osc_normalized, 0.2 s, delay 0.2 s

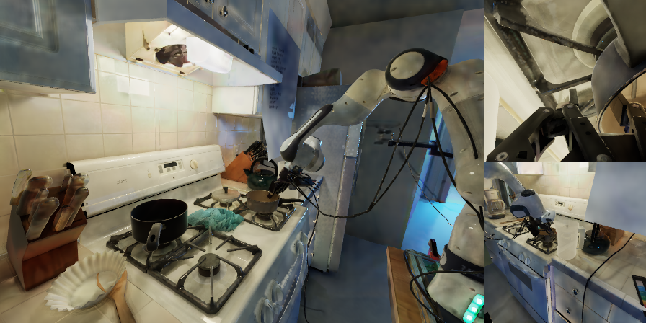R 626 -184 61, 46 7 -89, 20 96 18, 39. Camera 271 677 413, 53 -83 -20, -84 -55 6

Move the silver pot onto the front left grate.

[0.001, 0.004, 0.001, 0.000, 0.000, 0.000, 0.12]
